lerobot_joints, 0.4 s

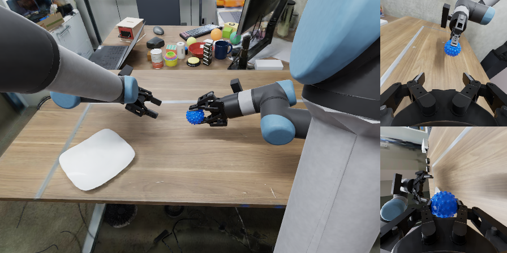R joints -190 -64 122 -147 -26 0, 549 18 126, 15 89 -44, -8 -43 -90, 47. L joints -182 -58 102 -124 -150 87, 581 155 124, -11 -87 -49, -97 0 23, 85. Camera 18 19 626, 69 3 -72, 2 -100 -2
{"right_j1.pos": -189.7, "right_j2.pos": -64.5, "right_j3.pos": 121.5, "right_j4.pos": -147.2, "right_j5.pos": -25.9, "right_j6.pos": 0.3, "right_grip.pos": 55, "left_j1.pos": -181.6, "left_j2.pos": -57.9, "left_j3.pos": 102.1, "left_j4.pos": -123.7, "left_j5.pos": -150.3, "left_j6.pos": 86.7, "left_grip.pos": 100}

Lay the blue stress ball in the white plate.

{"right_j1.pos": -189.7, "right_j2.pos": -64.5, "right_j3.pos": 121.5, "right_j4.pos": -147.2, "right_j5.pos": -25.9, "right_j6.pos": 0.3, "right_grip.pos": 8, "left_j1.pos": -189.3, "left_j2.pos": -59.6, "left_j3.pos": 106.1, "left_j4.pos": -134.5, "left_j5.pos": -154.0, "left_j6.pos": 92.2, "left_grip.pos": 100}
